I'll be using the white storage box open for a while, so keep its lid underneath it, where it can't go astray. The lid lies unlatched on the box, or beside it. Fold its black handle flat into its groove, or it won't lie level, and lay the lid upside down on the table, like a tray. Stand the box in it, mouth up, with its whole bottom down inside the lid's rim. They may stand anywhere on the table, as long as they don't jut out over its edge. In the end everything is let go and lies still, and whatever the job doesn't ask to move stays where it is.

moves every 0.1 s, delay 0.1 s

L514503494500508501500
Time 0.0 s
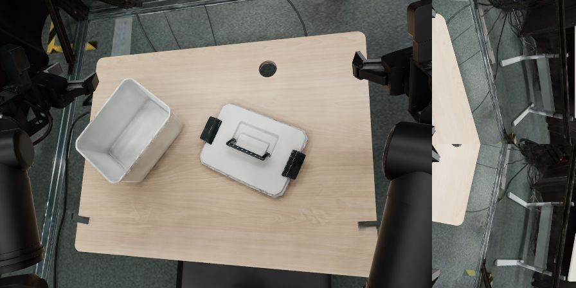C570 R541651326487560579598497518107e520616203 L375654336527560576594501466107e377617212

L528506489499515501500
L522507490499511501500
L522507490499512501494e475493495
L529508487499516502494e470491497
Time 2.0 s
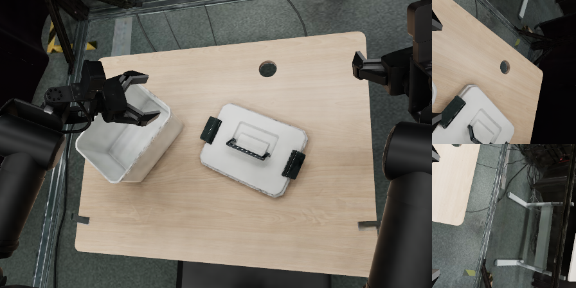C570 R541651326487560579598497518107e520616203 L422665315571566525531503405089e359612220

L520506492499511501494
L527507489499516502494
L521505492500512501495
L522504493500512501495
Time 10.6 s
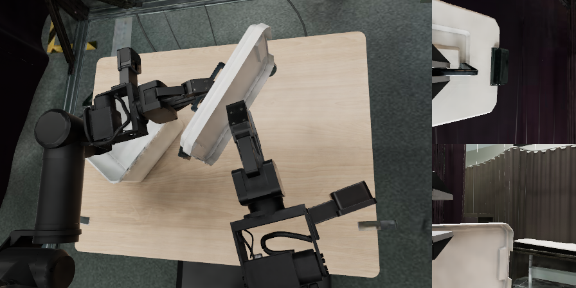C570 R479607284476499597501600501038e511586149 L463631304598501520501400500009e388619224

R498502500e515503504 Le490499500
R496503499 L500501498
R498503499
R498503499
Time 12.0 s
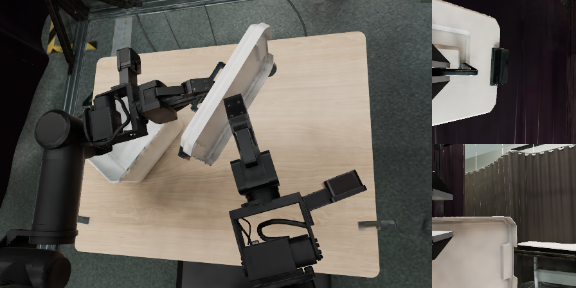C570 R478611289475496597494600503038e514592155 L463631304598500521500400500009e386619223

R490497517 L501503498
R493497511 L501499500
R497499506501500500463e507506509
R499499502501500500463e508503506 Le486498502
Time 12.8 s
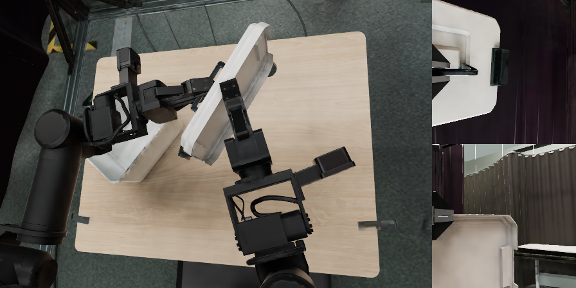C570 R475611296474494597493600504001e519599163 L463631304598500520500400500009e380618224

hold
L500501500500500500515
L500501500500500500515
L500501500500500500513
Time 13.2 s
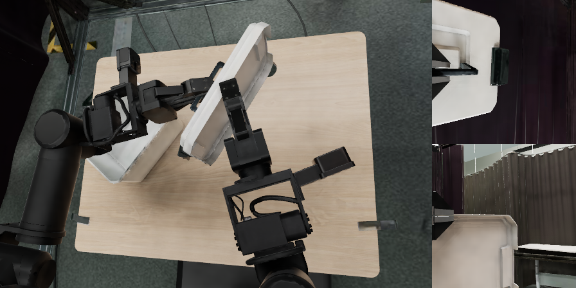C570 R475610296475494597492600504001e518599163 L463631304598500520500400500015e379618224

hold
hold
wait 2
L493500505
L485500510501500502500
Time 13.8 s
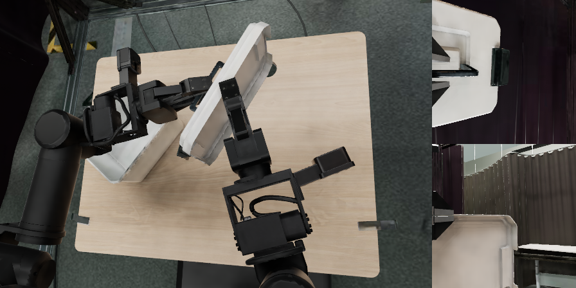C570 R475610296475494597492600504001e519599163 L463631304598500520500400500023e378618224

Re511501505 L487503509502500503500e480495509
Re514501507 L493507505e481495507
L498511500501501502500
L498510501501500502500
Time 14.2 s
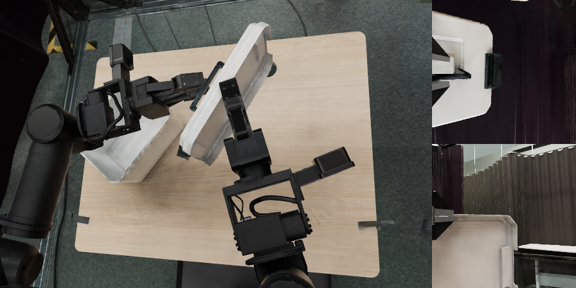C570 R475610296475494597492600504001e521600164 L458633307598502520503400498023e373616227

L499513501501500502500
L501519500501500502500
Re512501506 L504520498501500503500e494498503
Re512501507 L506518496e494498501
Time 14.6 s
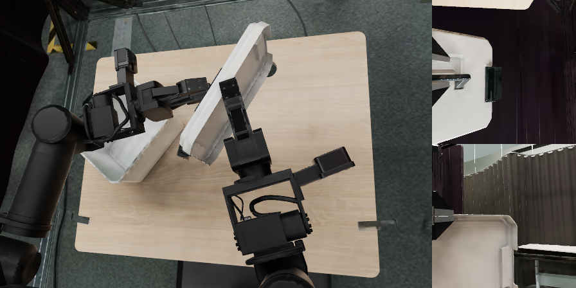C570 R475610296475494597492600504001e522600164 L458639307598505521506400496023e372616228

L509516493501501502500
L512515492501501502500
L515510491502500502500
L517508488
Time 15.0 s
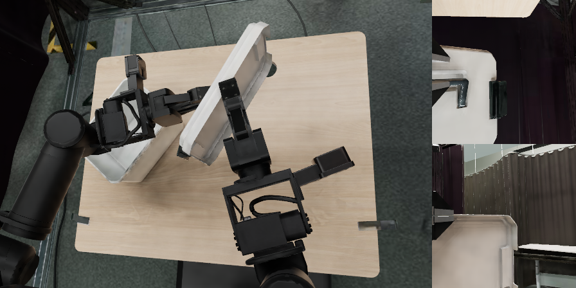C570 R475610296475494597492600504001e524600165 L462646305598508521509401494023e372616228

L511502491
L505500496
L490498504
L480497509
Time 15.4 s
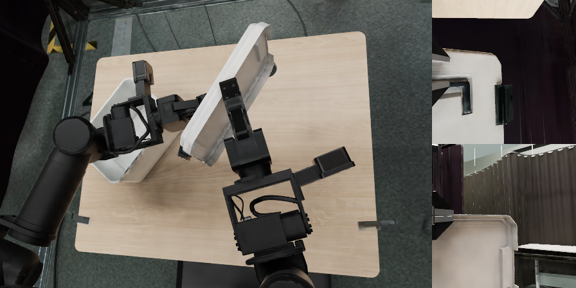C570 R475610296475494597492600504001e524600166 L465647302598508521510401494023e373616226

L476497513e483493511
Re506500504 L486498509e488495508
Re506500504 L490500506
L490498505
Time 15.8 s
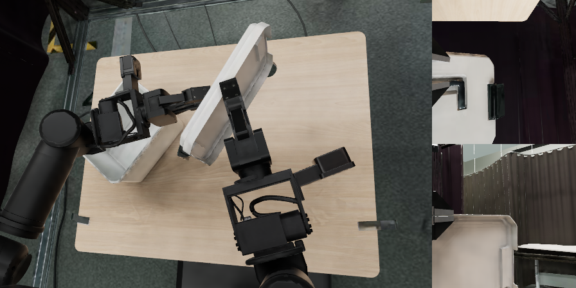C570 R475610296475494597492600504001e525600166 L458646306597508521510401494023e368614229

L488498506
L490498506
L492498505
L493498505
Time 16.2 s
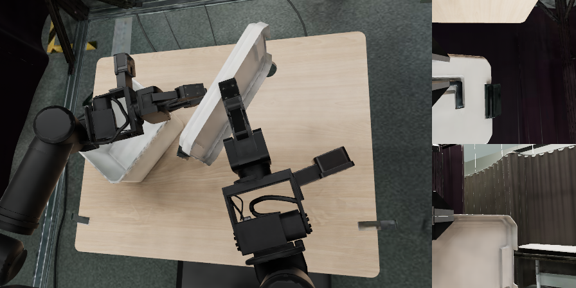C570 R475610296475494597492600504001e526600166 L454646308598508520510401494023e366613231

L493498504
L493498504
L494498504
L496499503
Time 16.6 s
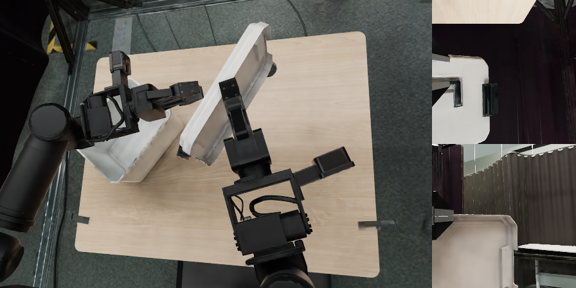C570 R475610296475494597492600504001e526600167 L451646309598508520510401494023e365613232

L499499501
hold
hold
R494513500499498492500
R488525501497495485500
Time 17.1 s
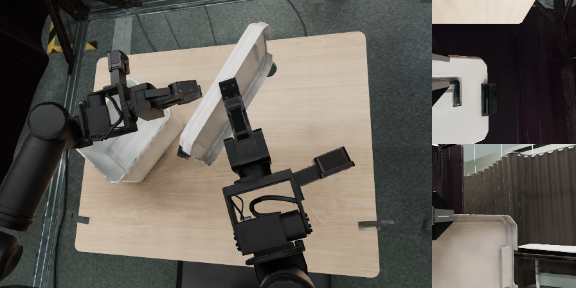C570 R475611296474495596494600504001e526600167 L451646310598508521510401494023e365613232

R485532501496494482500
R485530501496494482500
R485531501496494481500
R485530501496494481500
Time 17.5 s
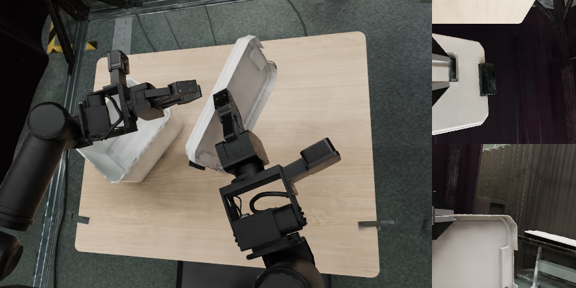C570 R469623296467508594518598498001e528602171 L451646310598508521510401494023e364612232

R486529501496495482500 L485503500504501507500
R486528501497495483500 L470506500508502513500
R491518501498496489500 L474505501506501510500
R491518501498496489500 L476505499506501509505
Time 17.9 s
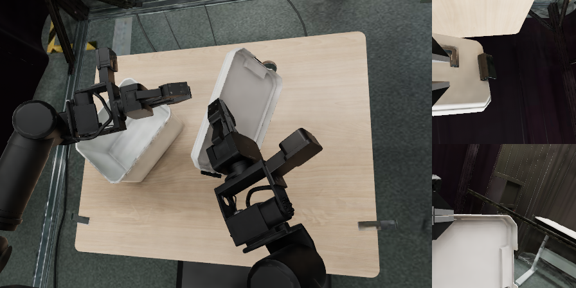C570 R464633296464520591539592495001e528605175 L445647310597516520519402488023e360611232

R489524501497496484500e493507507 L470508498508502513505
R491519501498497489500e493505505 L475505500507501510500
R491518501498497490500 L476504500507501509500
R489525501497495485500 L470508498508502512500
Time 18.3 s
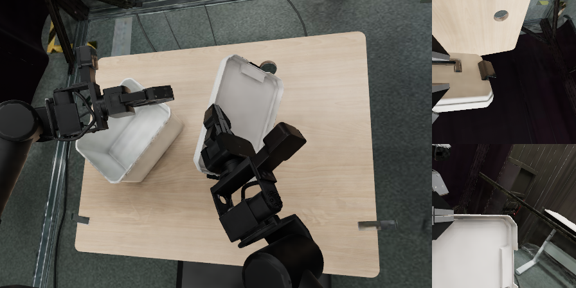C570 R460642297463531588554584494001e526607178 L434649310594529520533408477027e352607230

R491518501498497488500 L475506500506501510500
R492517502498497488500 L476504499506502510506
R489524501497496485500 L469507498508502513506
R492518502498497489500 L476505500506501509500e489492493
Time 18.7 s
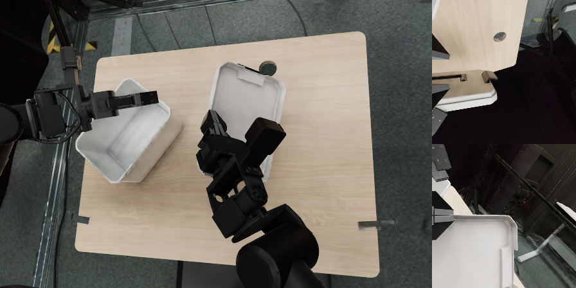C570 R456650297465541584569572494001e525609182 L423651310589541522546418467030e346603228

R491517502498496489500 L477505498506502509500e490493492
R490524502497495485500 L470507498508502512500
R492517502498497489500 L475504500506501510500
R491517502499497489500 L477505498506501510505
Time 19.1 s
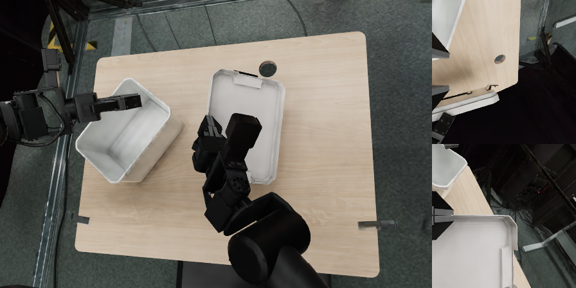C570 R452659297468551580580559495001e523612188 L412654310582552525557429458033e340598225

R489524501498496485500 L469507499508502513505
R491518501498497489500 L475506499506502509500
R492517503498496489500 L476505498506502509500
R491524502497495484500e493506523 L470507498508502513500
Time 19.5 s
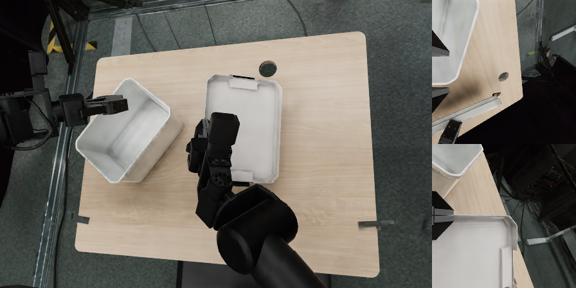C570 R448665297472557577588548497001e520614192 L403655310575559528565441452037e336594223

R492517502498497488500e495505520 L476505498506501510500
R490516503499497489500 L476506497506501509506
R489523503498496485500 L469508498508502513506
R491517502498496489500 L476506498505502510500
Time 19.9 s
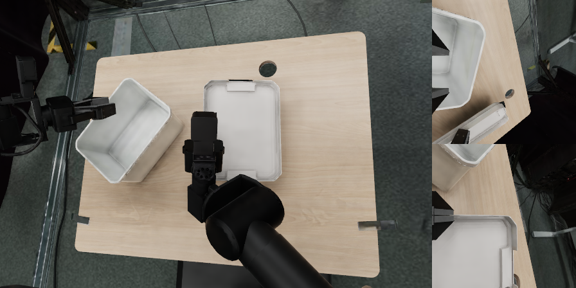C570 R445674297479565573595531500001e518616199 L393658310567567533571456445039e331589219

R492516503498496489500 L477505498505502509500
R492523503498496485500e486503526 L469506499508502512500e494490488
R491517502499497489500e491502524 L475506498506501510500e496493490
R493514503499497492500 L480505497505501508505
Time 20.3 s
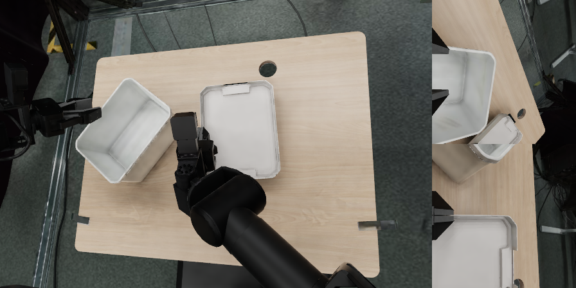C570 R441683298487571569599512505001e512617208 L380660310555574540576476439042e327583216

R495516501498498492500 L479505499506501509505
R495515501499498492500 L479505498505501508500
R497511502500498494500 L484504498503501506500
R499511502500499496500e498499513 L491502499501501504500
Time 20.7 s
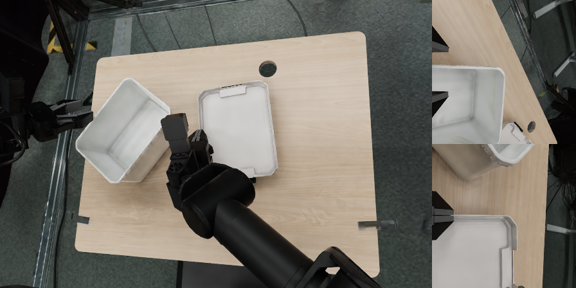C570 R439689298492574567600503509001e508618213 L372662310547576545577489437046e326581213

R500510502e500499513 L497501499
R501509501
R502509500
R501509500
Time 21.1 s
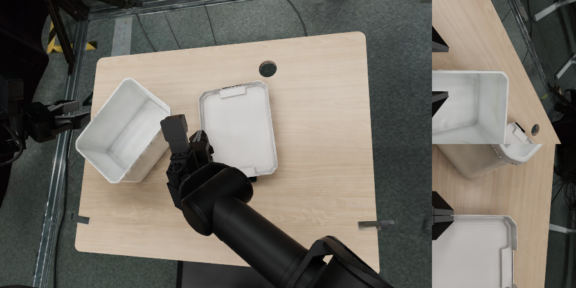C570 R438693298493574567600501509001e507618217 L371662310546577545577491436046e325580213

R499507500
R500507500e500499510
R500505501e502499511
R502503501
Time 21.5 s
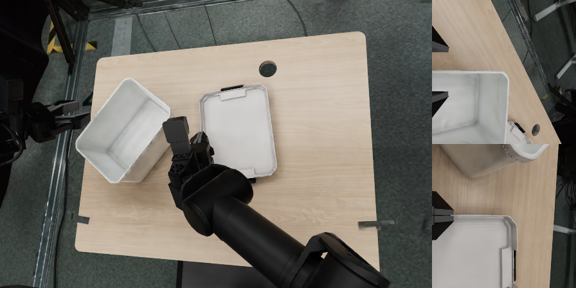C570 R438695298493574567600501509001e507617218 L370662310546577545577492436046e325580213

hold
R502501500
R502501500
R502501500
hold
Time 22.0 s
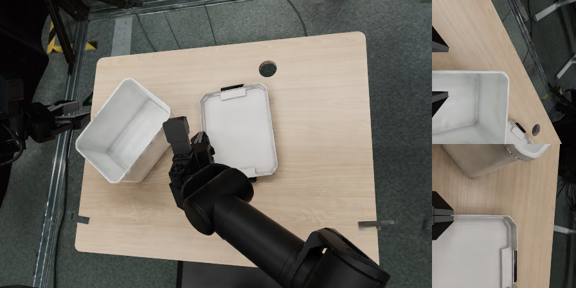C570 R438696298493574567600501509001e507617220 L370662310546577545577492436046e326580213

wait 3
R500500500500500500523 L504514504
R500500500500500500523 L509528507
R500500500500500500518 L509523506
R500500500500500500505 L509521508
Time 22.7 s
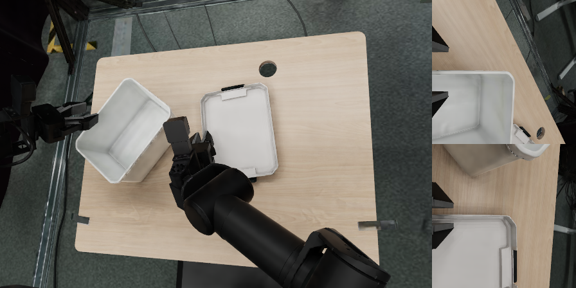C570 R438696298493574567600500509020e508617220 L372669311545577545576492436046e328585215

Re504499508 L509525510
R501489500e510498508 L510523506500499499483
R502477501 L506514506500499499483
R511473500 L502506504501500499460
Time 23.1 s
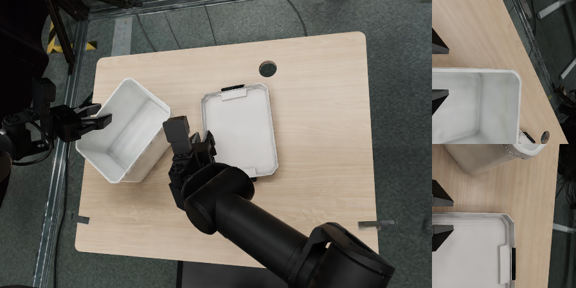C570 R439693298494574567600500509023e510617221 L375678313545577545577492436037e333591217

R522474499 L501501502501500499467
R519486499 L500500501500500500480
R518489497 L500500500499500500494
R525487495 L500500500500500500494
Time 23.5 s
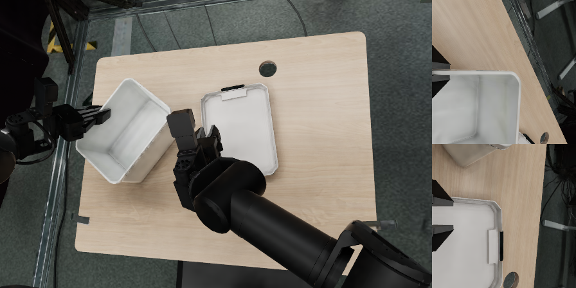C570 R446685299494574567600500509023e520615220 L376678314546576545577492436007e334592218

R531487497 L500501500500500500494
R530486497
R531485497
R530486497
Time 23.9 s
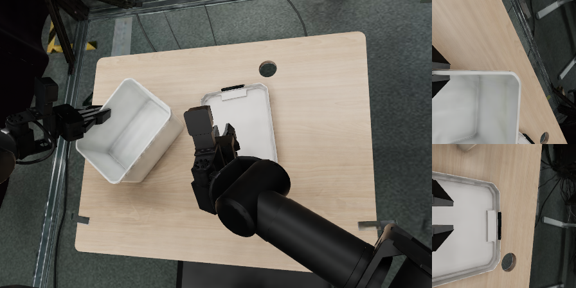C570 R457679298493574567600500510023e531612218 L376678314546576545577492436007e334592218

R530485497 L500491500
R531485496 L500482500
R530486497 L500477502
R529486496 L504477502501499499494
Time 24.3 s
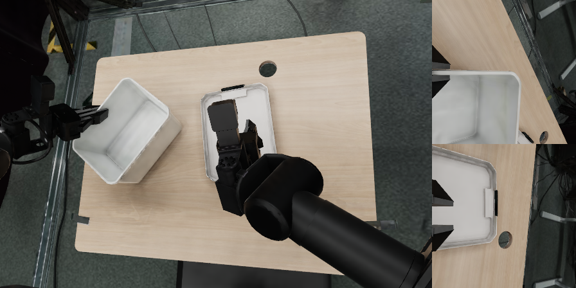C570 R470673297494574567600500509023e543607215 L376675314545577545577492437007e332590217

R531485496e524484489 L508478500501497499494
R530486497e522484489 L511478499e499498492
R529487496 L519480497501495500494
R531486496 L528481496501491500494
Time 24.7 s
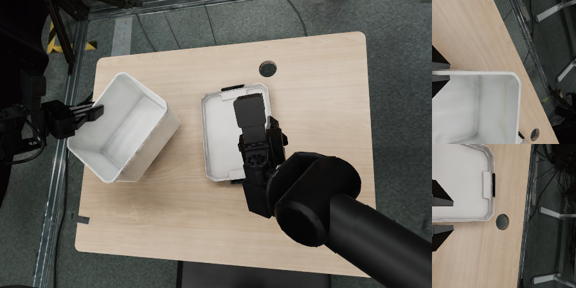C570 R483667296494574567600500509023e553600212 L378668313543577547580492440007e331589215

R530486497 L533481494501491498494
R530486497 L534484495501491498494
R530485497 L536487495501490499494
R530486497 L537488494501490498494
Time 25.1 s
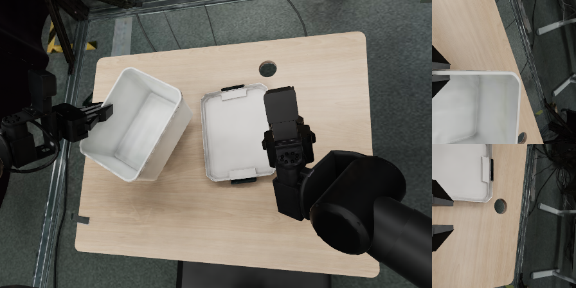C570 R495661296494574567600500509023e562591210 L389663310535578552588493453007e337595210

R516492497 L537491495501490498494
R504498497 L538495494501489499494
R498501497 L539496494501489498494
R499501498 L540496494501490497494
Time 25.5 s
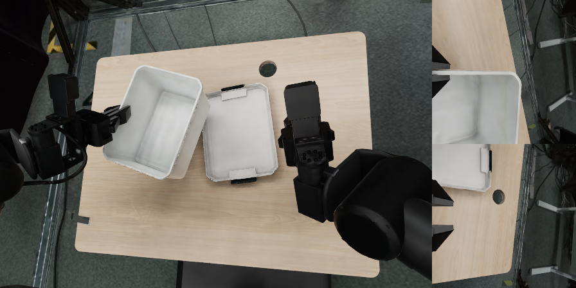C570 R501658295494574567600500509023e567584209 L403661307525578558594493468007e350605206

R499501498 L539496494501489498494
R499501498 L538496493501489499494e548519487
L539497493501489498494e547515488
L539499492500489498494
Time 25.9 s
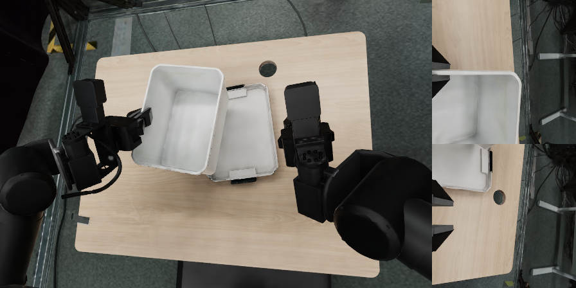C570 R501658295494574567600500509023e567584209 L417661304516577562598493484007e367613201

L538500492500489498494
L537503492500489498494
L537506491500489499494e524503498
L533507491500491499494e515502502
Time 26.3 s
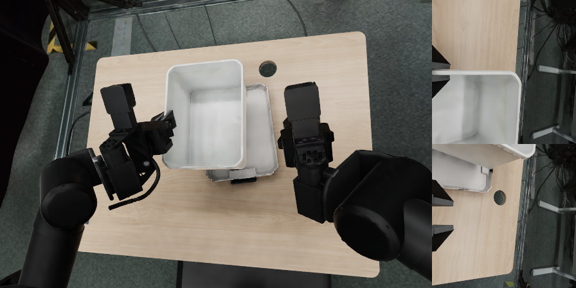C570 R501658295494574567600500509023e567584209 L430662301505577564600493501007e382616198

L525512495500495499494
L515515498500496499494
L510514499500497499494e496502508
L506512500e487502512
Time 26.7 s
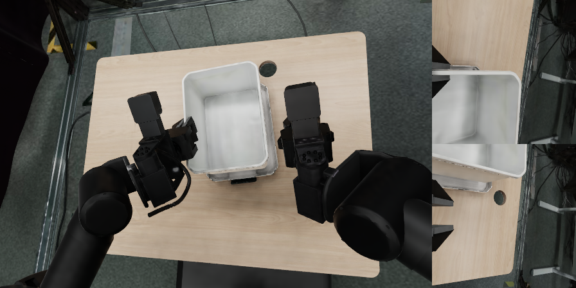C570 R501658295494574567600500509023e567584209 L439668298500577564599492509007e387617198

L501510502
L500507502
L501506502
L500505502e486501512
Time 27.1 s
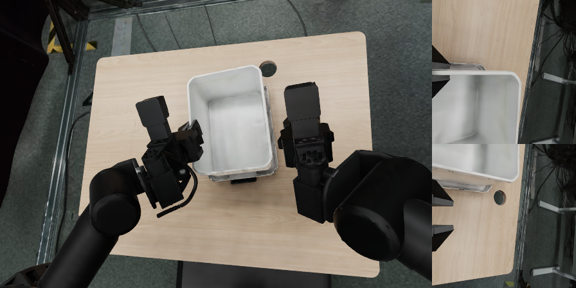C570 R501658295494574567600500509023e567584209 L440672298500577564599492510007e384617201

L500505502e483501515
L499505503
L501503502
L500502501
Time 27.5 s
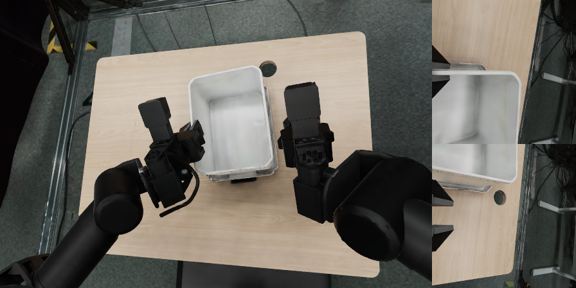C570 R501658295494574567600500509023e567584209 L440674299500577564599492510007e380617205

Le495500505
Le495500504
hold
hold
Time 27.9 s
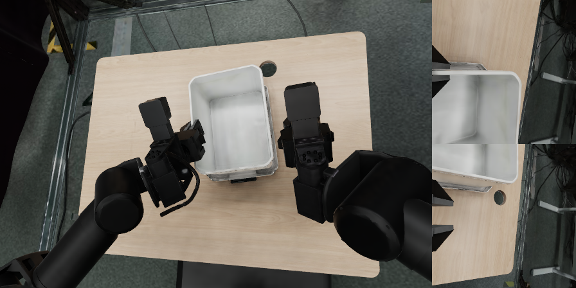C570 R501658295494574567600500509023e567584209 L440675299500577564599491510007e379617206

hold
L500501499500500500530
L500501499500500500530
L500500500500500500524
L500498501501500500507
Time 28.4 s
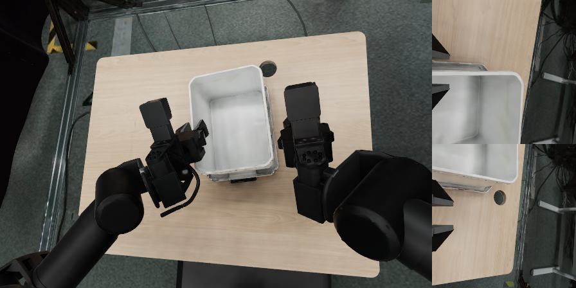C570 R501658295494574567600500509023e567584209 L440675299500577564599492509032e379617206

hold
hold
hold
L500483494500500500519
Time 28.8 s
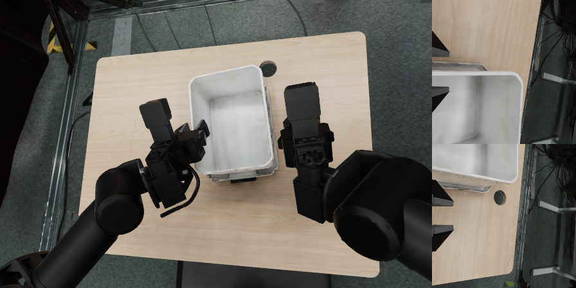C570 R501658295494574567600500509023e567584209 L440675299500577564599492509035e379617205

L500466488500500500519
L501458485500500499531
L500458484500500499521
L500459484500500500531e492497494
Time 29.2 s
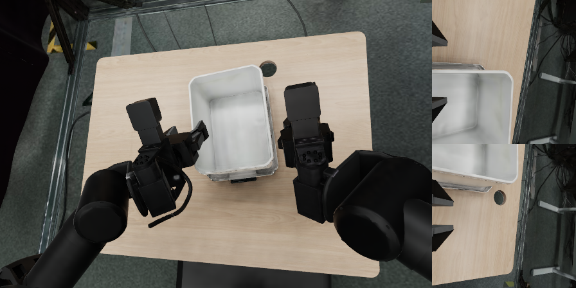C570 R501658295494574567600500509023e567584209 L440662294500577564599492510064e377616203

L501459484501500500521e495498495
L502475491501501499513
L502492497
hold
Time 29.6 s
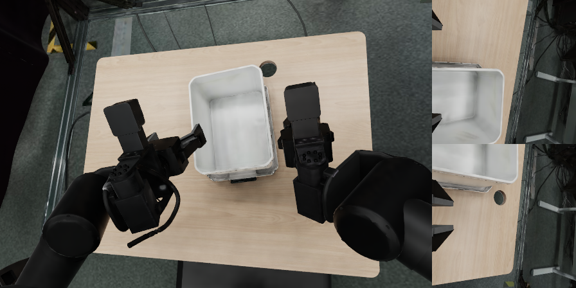C570 R501658295494574567600500509023e567584209 L440649289500576565599491509090e375616201

hold
hold
hold
hold
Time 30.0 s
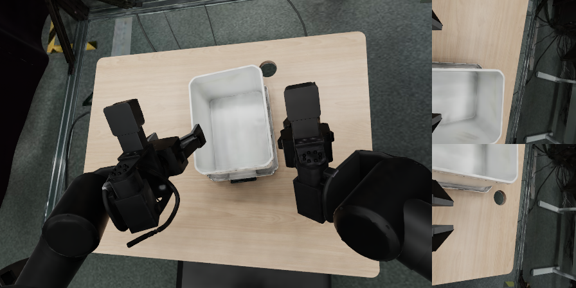C570 R501658295494574567600500509023e567584209 L440650289500576565599491509090e375616201

hold
hold
hold
hold
